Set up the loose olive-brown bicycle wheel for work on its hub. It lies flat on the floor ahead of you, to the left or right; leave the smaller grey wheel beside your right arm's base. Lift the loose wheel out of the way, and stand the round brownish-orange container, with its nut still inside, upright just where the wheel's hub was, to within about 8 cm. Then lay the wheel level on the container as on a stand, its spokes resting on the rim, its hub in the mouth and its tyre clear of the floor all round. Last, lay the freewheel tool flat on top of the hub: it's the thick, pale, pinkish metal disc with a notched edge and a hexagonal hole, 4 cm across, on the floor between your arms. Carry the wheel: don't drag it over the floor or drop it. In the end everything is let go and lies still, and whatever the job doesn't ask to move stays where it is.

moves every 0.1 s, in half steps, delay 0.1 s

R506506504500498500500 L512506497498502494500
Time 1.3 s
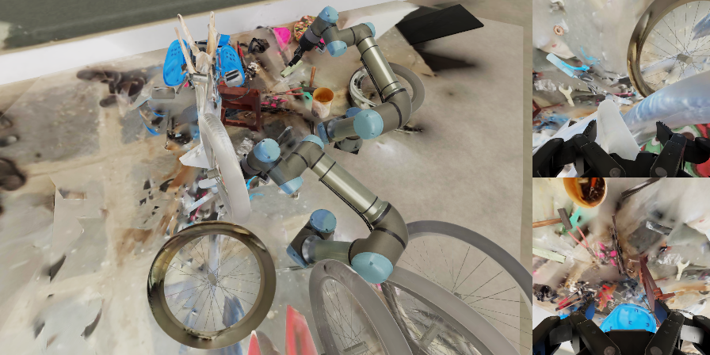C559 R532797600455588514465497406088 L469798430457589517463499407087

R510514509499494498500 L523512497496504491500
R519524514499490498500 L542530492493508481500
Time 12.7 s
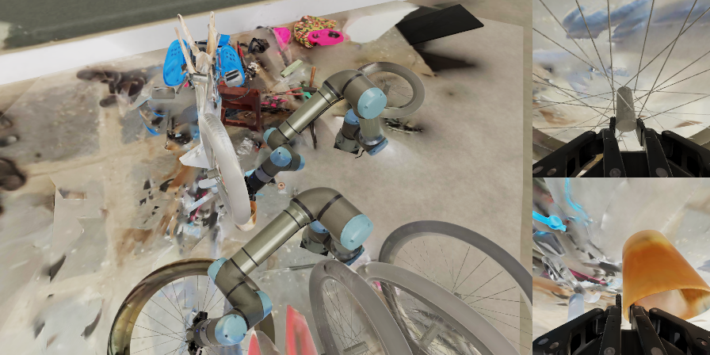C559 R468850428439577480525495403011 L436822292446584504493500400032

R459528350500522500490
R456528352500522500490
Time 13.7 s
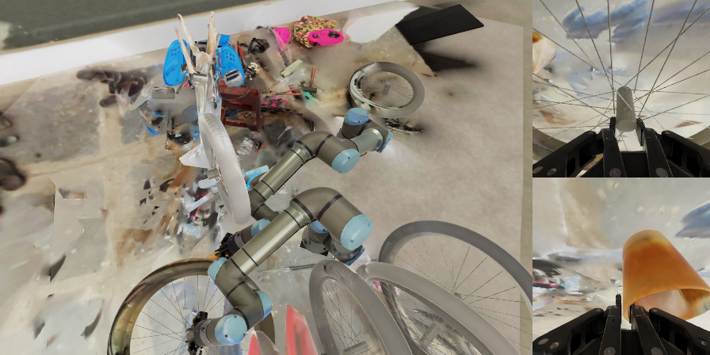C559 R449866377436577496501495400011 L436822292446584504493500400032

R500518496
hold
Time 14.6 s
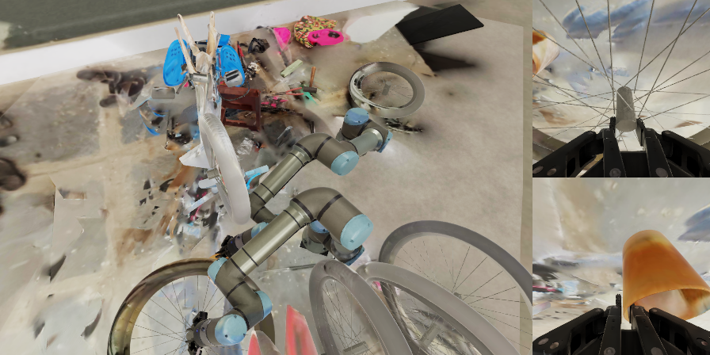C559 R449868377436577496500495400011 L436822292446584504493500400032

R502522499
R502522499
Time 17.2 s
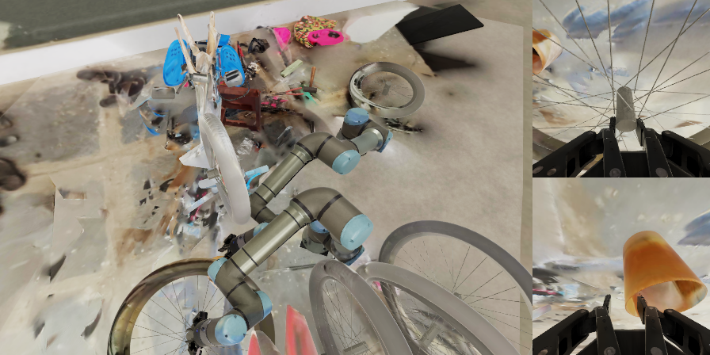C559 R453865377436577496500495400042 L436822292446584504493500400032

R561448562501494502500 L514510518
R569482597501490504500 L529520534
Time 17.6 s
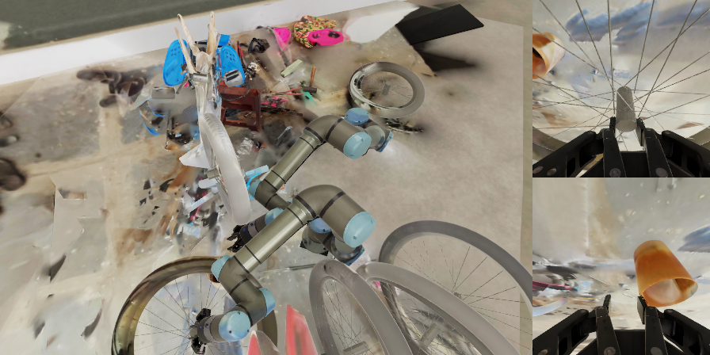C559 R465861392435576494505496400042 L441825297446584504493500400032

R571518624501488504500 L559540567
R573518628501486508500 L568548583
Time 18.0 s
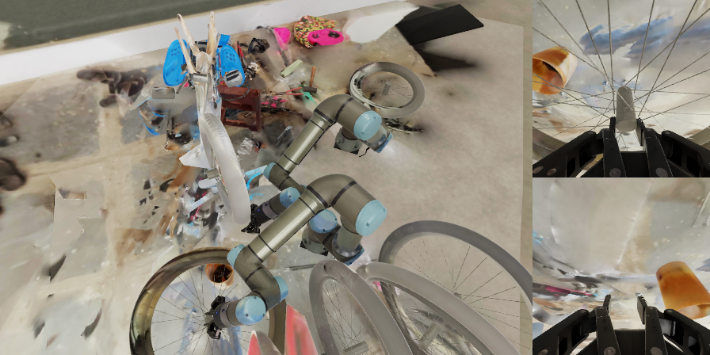C559 R478865415433574489513497401042 L452833311446584504493500400032

R575520627499488507508 L560542605
R575522627499488507510 L544536614
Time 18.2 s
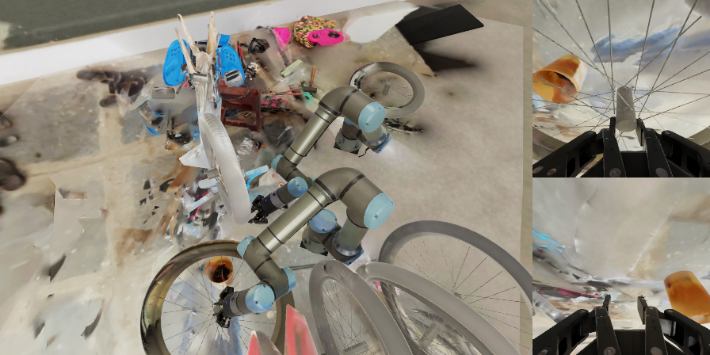C559 R485867427432572487517497401050 L458837321446584504493500400032

R575522627499488507500 L533530620
R575524627499490509506 L505520625499502503490
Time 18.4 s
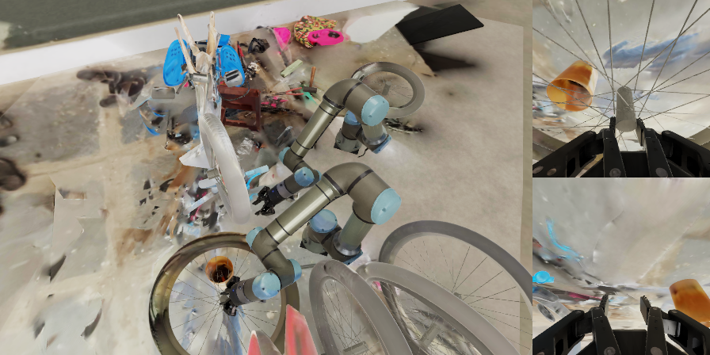C559 R492869438431571484521498402053 L461840332446584504493500400032

R576526625499490509500 L488514626498504501490
R578526624499490509506 L464502614500506500490
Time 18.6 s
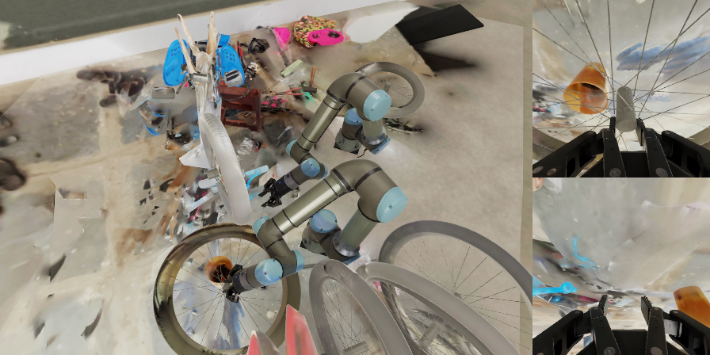C559 R499872450430569482524498403056 L461842343446584504492500400032

R580524625499492509500 L455500602500506500490
R580524623500494506506 L451500578500506500490
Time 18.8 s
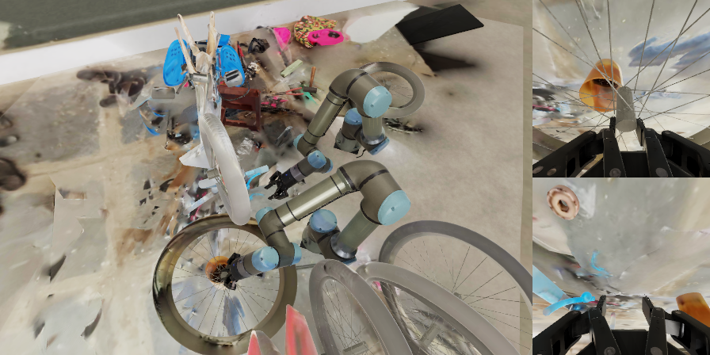C559 R506874461428567479527499404059 L457841353446584506490500401032

R582526622500494506500 L455504565500506500490
R565538597500494504505 L468510539
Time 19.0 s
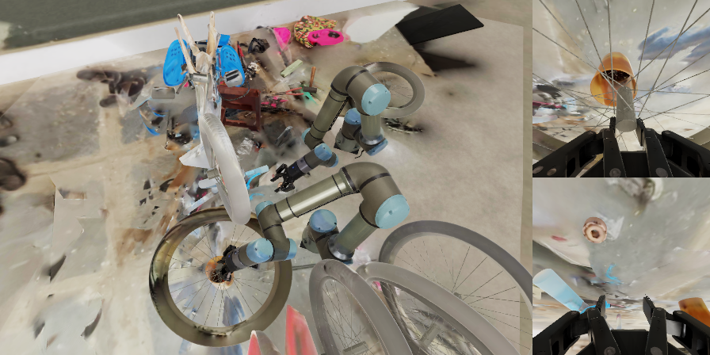C559 R513876472428566478528499404062 L453842359446584506488500401032

R551550572 L474516528
R524556533 L489514509
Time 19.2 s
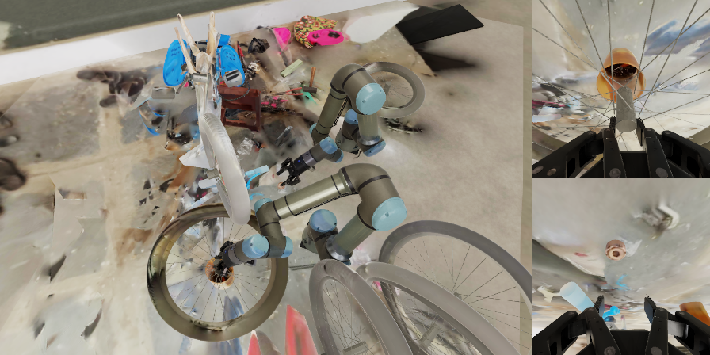C559 R518880480427564477530500404064 L451843362446584507487500401032

R513548516 L494508507
R501528502
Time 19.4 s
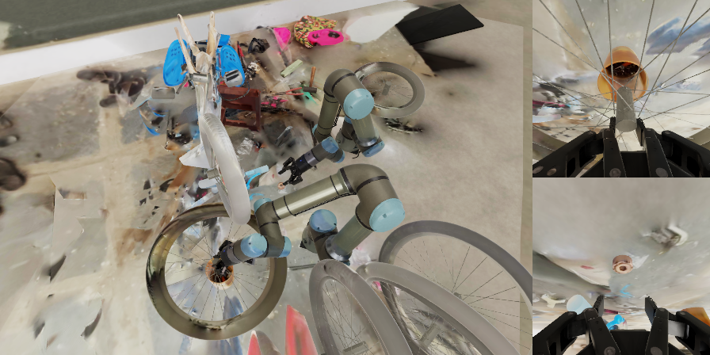C559 R520885481427564477530500404064 L450844362446584507487500401032

R501512502
hold
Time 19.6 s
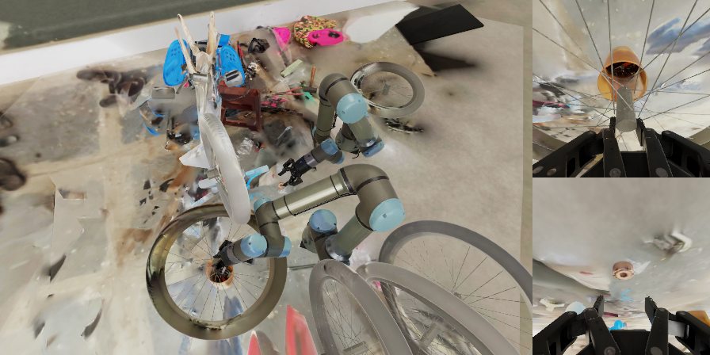C559 R520887482427564477530500404064 L450844362446584507487500401032

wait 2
R497524499 L500514500
R496546500 L501526502
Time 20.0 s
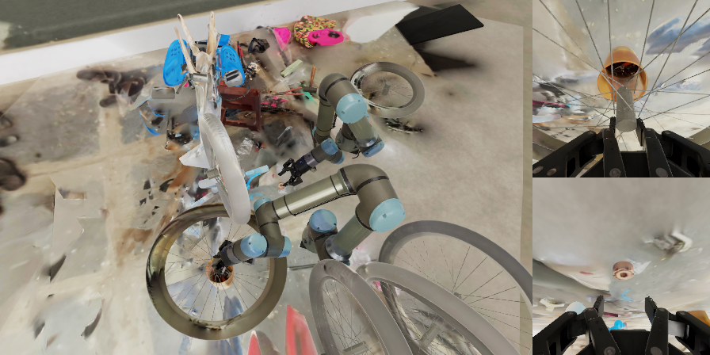C559 R520887482427564477530500404064 L450844362446584507487500401032

R494560500500500500494 L501542502
R496556500500500500494 L501546502
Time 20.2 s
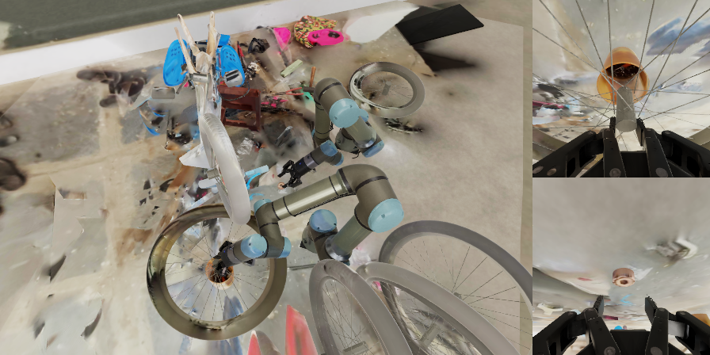C559 R519893482427564477530500404064 L450847363446584507487500401032

R497546499500500500493 L501540502
R500538500 L501530502
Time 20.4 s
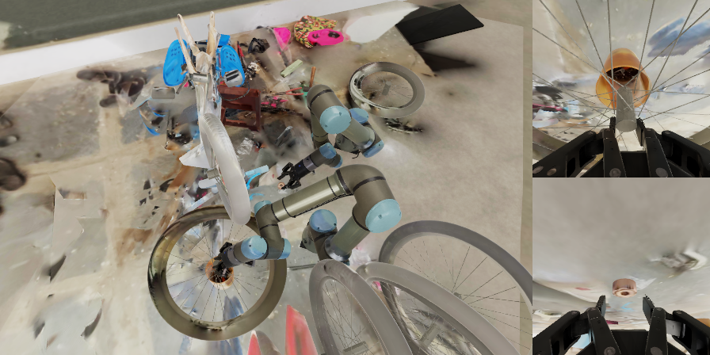C559 R519898482427565477530500404058 L450851363446584507487500401032

R500520500 L500520500
R500508500 L500518500
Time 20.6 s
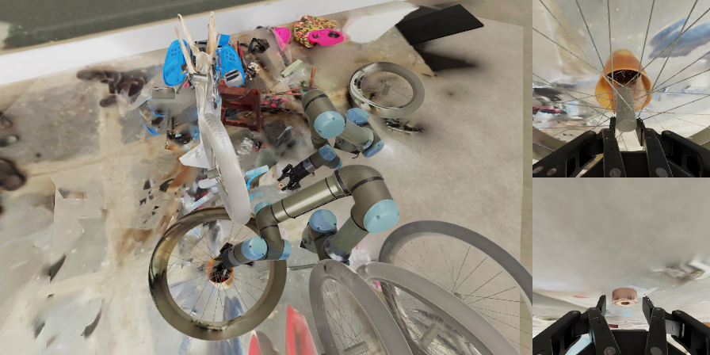C559 R519900482427565477530500404057 L450853363446584507487500401032

L500510500
L500506500
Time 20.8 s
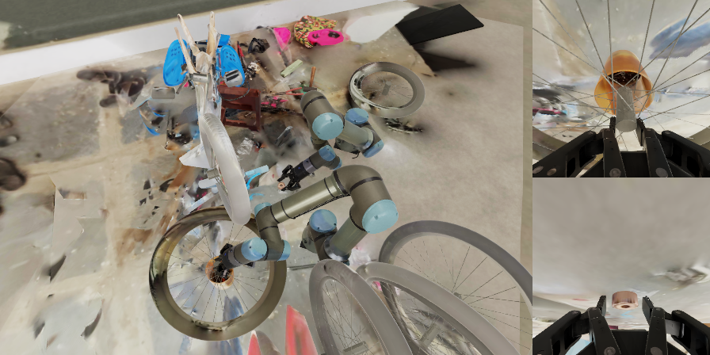C559 R519900482427565477530500404057 L450854363446584507487500401032

hold
hold
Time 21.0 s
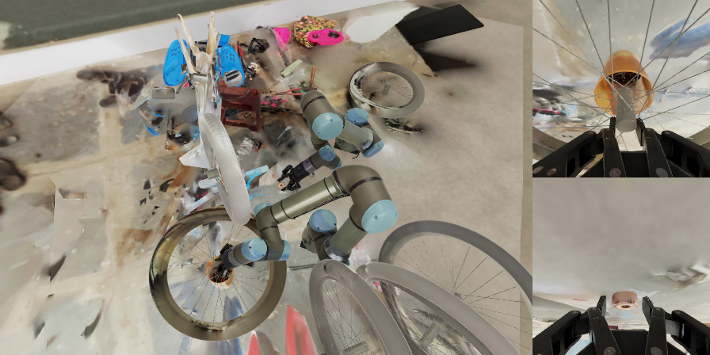C559 R519900482427565477530500404057 L450854363446584507487500401032

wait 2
R497500499500500500490 L500500500500502500527
R497500499500500500490 L500500500500502500527
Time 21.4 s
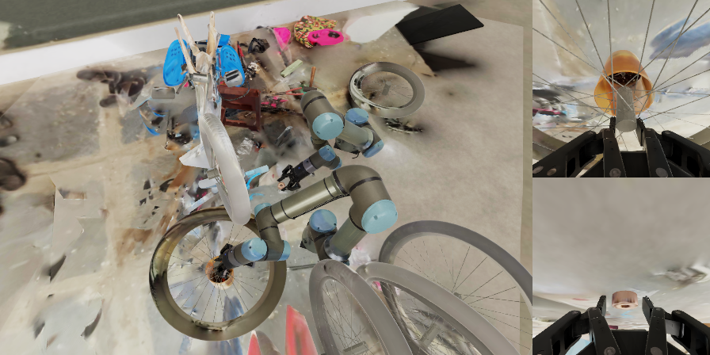C559 R519900482427565477530500404056 L450855363446584507487500401032

R497498499501500502480 L500498500500502500527
R500498500501500502489 L504502499499500498519
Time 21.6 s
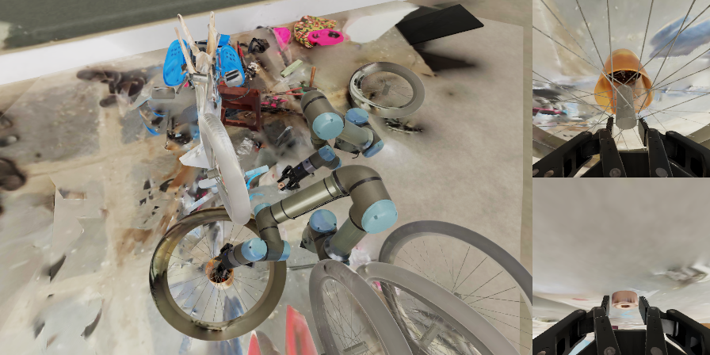C559 R518900482427564477530500404046 L450854363446584507486500401053

R500498500500500500469 L504486499499500498507
R499502498499500498476 L502470499
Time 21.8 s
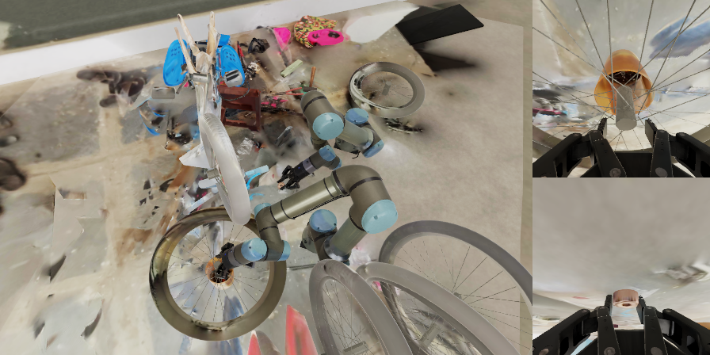C559 R518900482427564477530500404039 L450854363446584507487500401059

R499502498500500500461 L509448490501502502500
R500500500500500500461 L518442480501504504500
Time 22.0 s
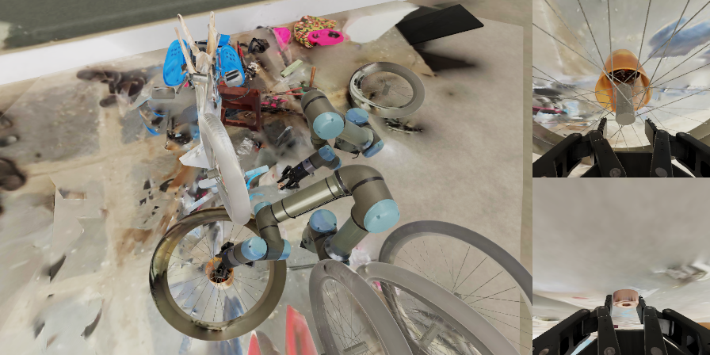C559 R518900482427564477530500404039 L450851363446584507486500401059

R503486501500500500461 L540442454501512508500
R504470500 L554450435502518510500
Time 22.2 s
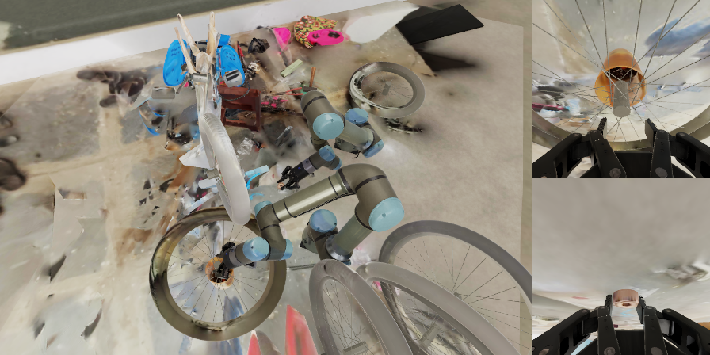C559 R518900482427565477530499404039 L453844360445583509484500401059

R498442494 L560460420502522510509
R492428486 L555464417503522507509
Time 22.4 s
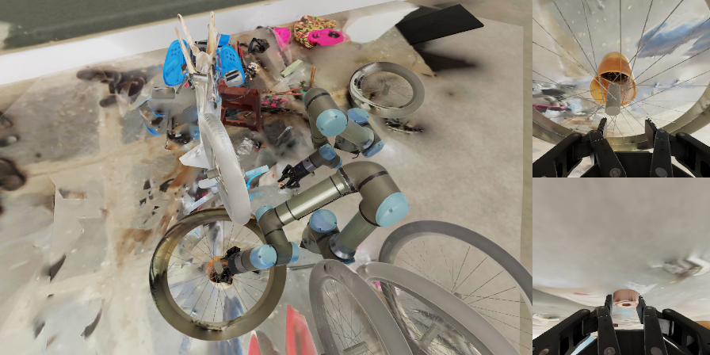C559 R519896481427565477530499404039 L459840352443581513477500403060

R475416458501498502490 L540462413501524504514
R461416436501496502490 L529456411501526502506
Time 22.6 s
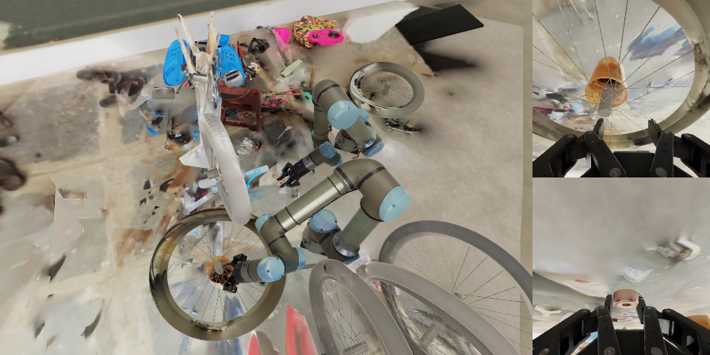C559 R517889479427565477530500405039 L463837344442580518470500404069

R445414410501494502490 L510446418499526496512
R442418403 L502444426498526494506
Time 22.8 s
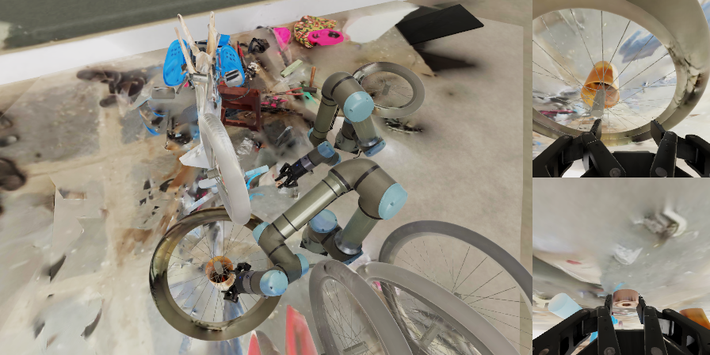C559 R513881472428565476532500405039 L465832336444580523462500407075

R440416395499496503490 L495448439497522493511
R444414398 L495458450497520493505
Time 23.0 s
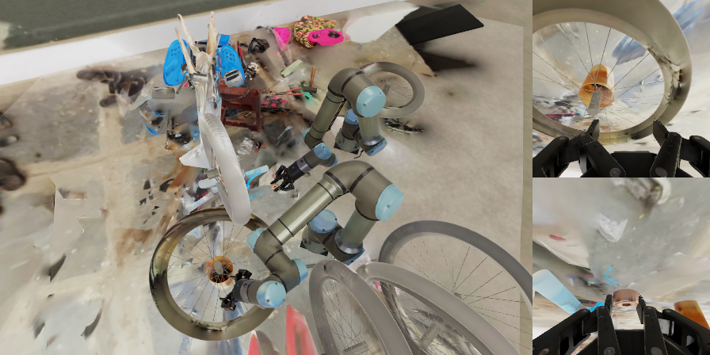C559 R507874462428565475533500405039 L464827330448581526455500410081

R444412398498496501490 L495470467497514493506
R444412398 L496476474496512495500
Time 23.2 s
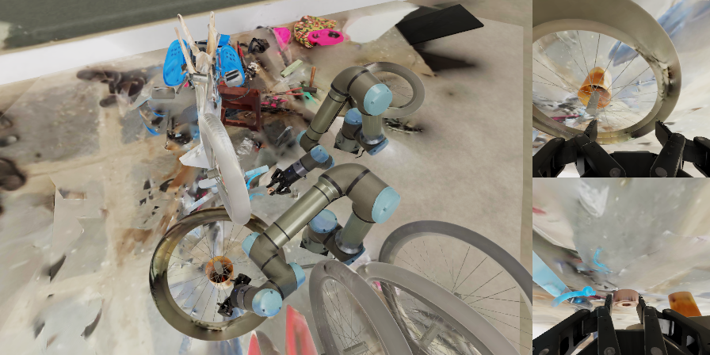C559 R503868455428564474533500406039 L464824328451583527452500412086

R443416396 L499490487497506497500
R442418394 L500496494
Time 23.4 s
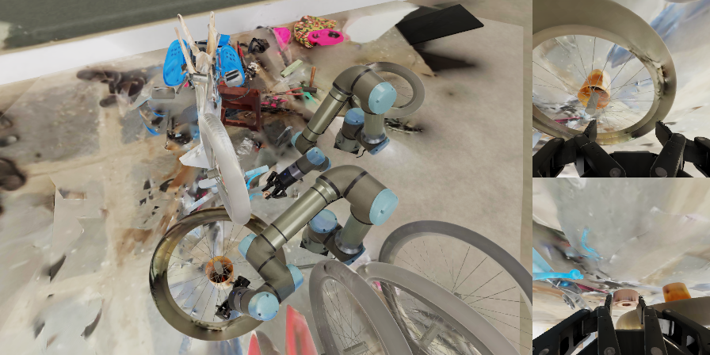C559 R497858444429565473534499406039 L463822325453584528449499414087

R441430390
R439438386501498502490
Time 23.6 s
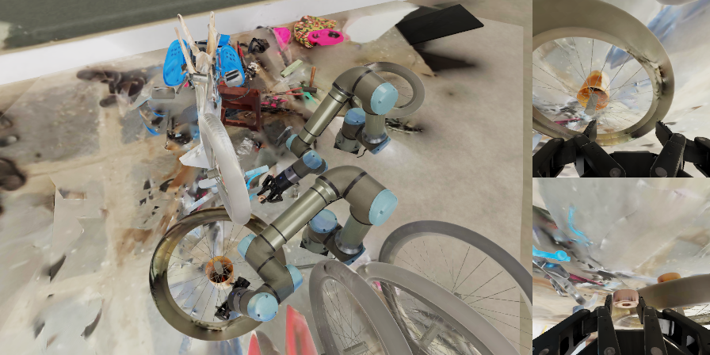C559 R492851434428565473534499406039 L463822325453584527449499414087

R437452381
R436460379
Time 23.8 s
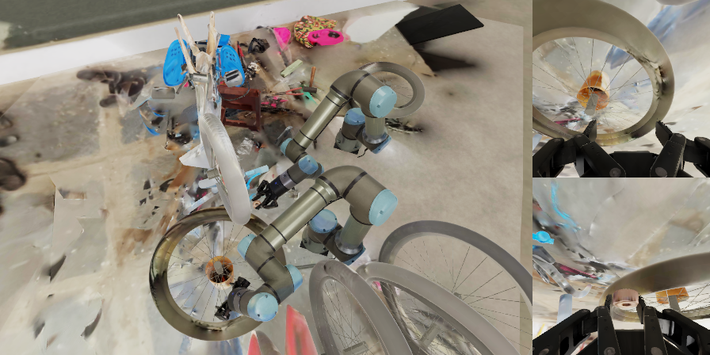C559 R487848426428564473535500406039 L463822325453584527449499414087

R437476375
R439484374
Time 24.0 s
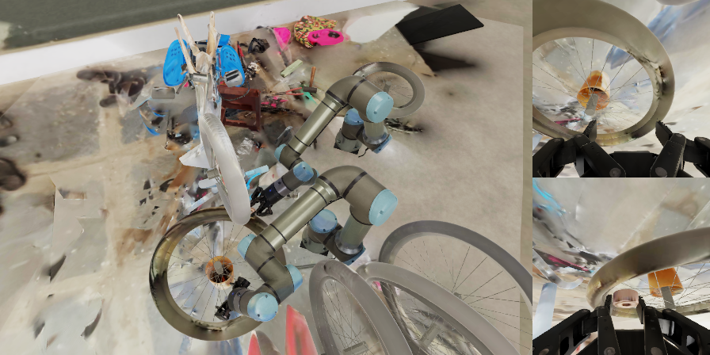C559 R480843412428564473535500406039 L463822325453584527449500414087

R439498369
R437504370500502500490
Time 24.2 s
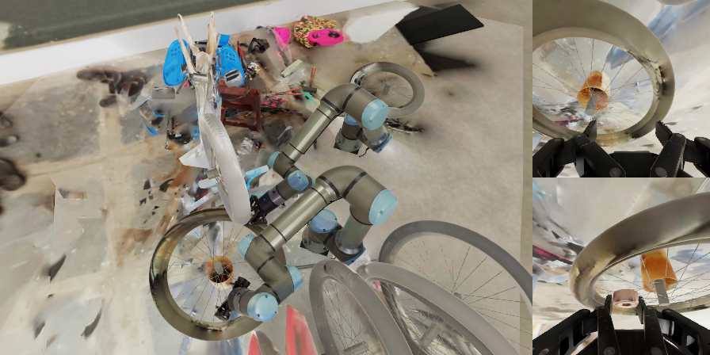C559 R474843401428564473535500406039 L463822325453584527449500414087

R435508371
R432508374
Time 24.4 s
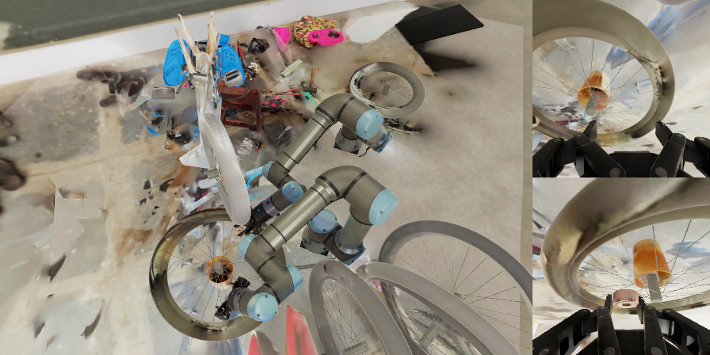C559 R468843389428564473535500406039 L463822325453584527449500414087

R431504381500498500490
R427500389
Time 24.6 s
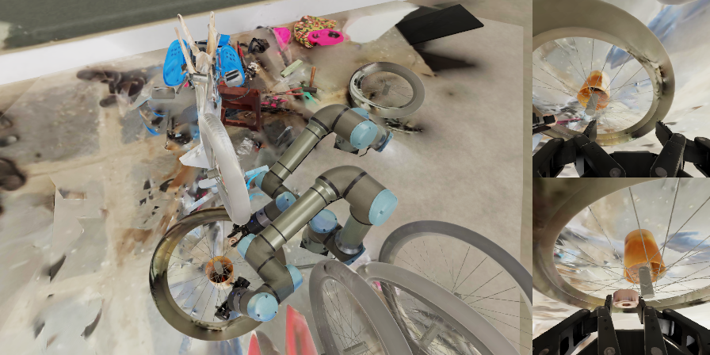C559 R462843378428565473535500406039 L463822325453584527449500414087

R436496409500496500490
R444498425501496502490
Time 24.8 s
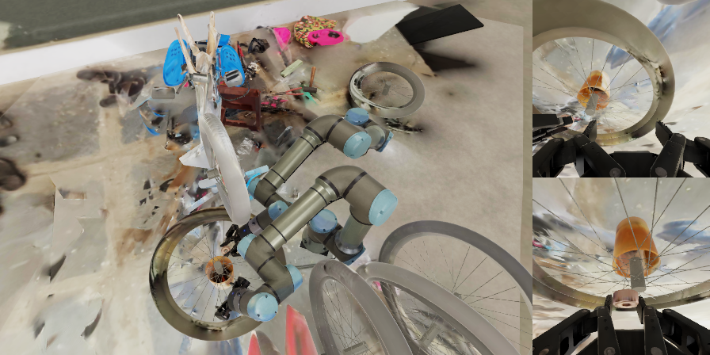C559 R455843369429565473536500407039 L463822325453584527449500414087

R463504450
R471512464500496500490
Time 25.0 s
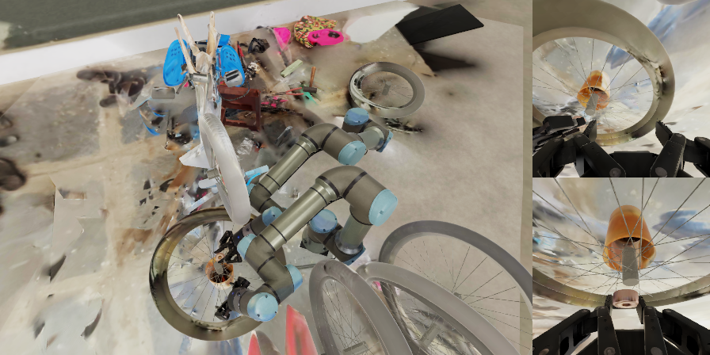C559 R451842364429564472537500407039 L463822325453584527449500414087

R488512481
R494508491
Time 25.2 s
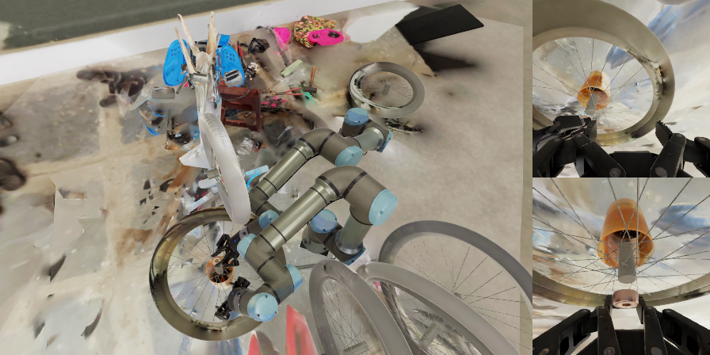C559 R450844362430565471538500408039 L463822325453584527449500414087

hold
hold
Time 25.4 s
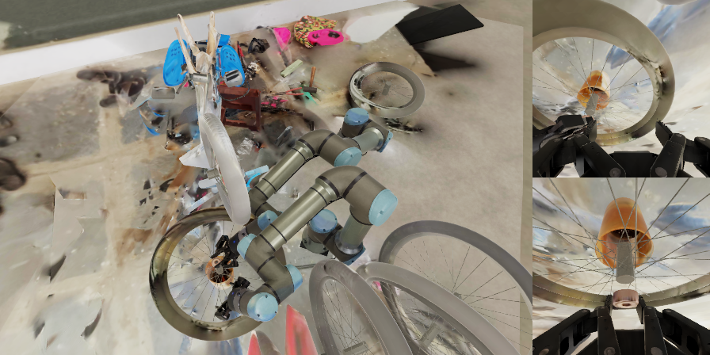C559 R450844362430565471538500408039 L463822325453584527449500414087

hold
hold
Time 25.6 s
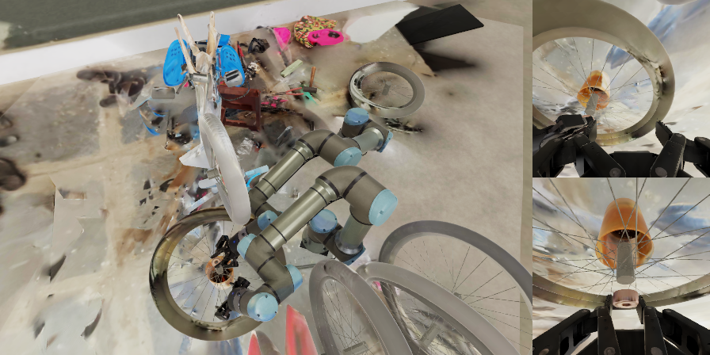C559 R450844362430565471538500408039 L463822325453584527449500414087

hold
hold
